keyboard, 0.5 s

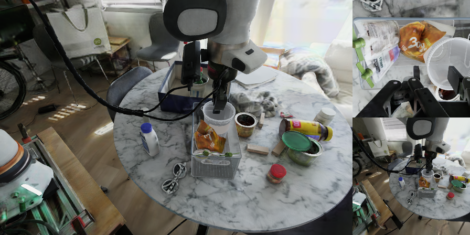R 104 352 420, -1 99 11, 11 -11 99, 45. Camera 571, -3 69 73, 100 5 0

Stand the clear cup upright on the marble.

> d12 f47 w7 q1 x1
